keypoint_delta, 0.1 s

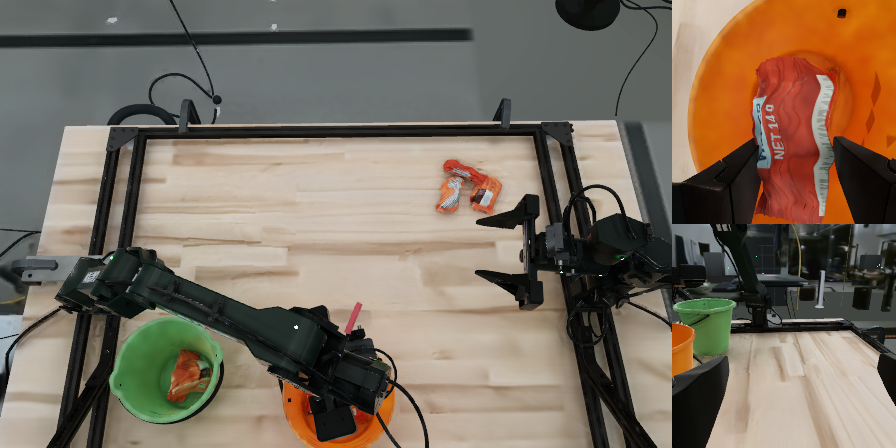R 234 835 314, -100 -1 9, 9 -3 100, 80. L -6 875 118, 19 98 1, 24 -3 -97, 35. Camera 1040, 0 92 39, 100 0 0

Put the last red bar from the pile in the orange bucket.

L510531490478502531497500463
